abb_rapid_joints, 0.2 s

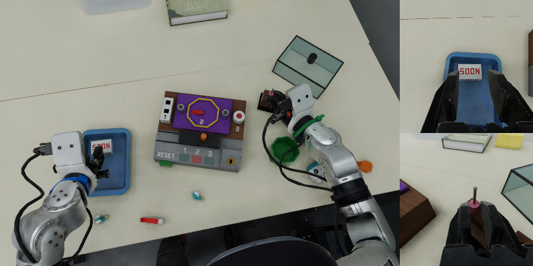R joints -18 -35 4 4 31 21 12, 387 -203 49, 90 27 -35, 28 -96 -1, 11. L joints -20 51 7 -21 -78 66 29, 336 218 93, 77 -9 -64, -11 -99 1, 30. Camera 104 41 686, 34 -8 -94, -23 -97 0
T_ROB_R: MoveAbsJ [-17.6,-35.2,3.8,4.2,31.3,20.7,12.5], vmax, fine, tool0;
T_ROB_R: g_MoveTo 11.2;
T_ROB_L: MoveAbsJ [-20.2,51.3,7.5,-20.6,-78.2,65.8,29.3], vmax, fine, tool0;
T_ROB_L: g_MoveTo 29.8;

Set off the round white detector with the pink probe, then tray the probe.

T_ROB_R: MoveAbsJ [-17.6,-36.0,3.1,1.8,32.2,23.2,11.9], vmax, fine, tool0;
T_ROB_R: g_MoveTo 0.0;
T_ROB_L: MoveAbsJ [-21.2,54.4,8.6,-18.2,-80.5,67.6,21.5], vmax, fine, tool0;
T_ROB_L: g_MoveTo 30.1;
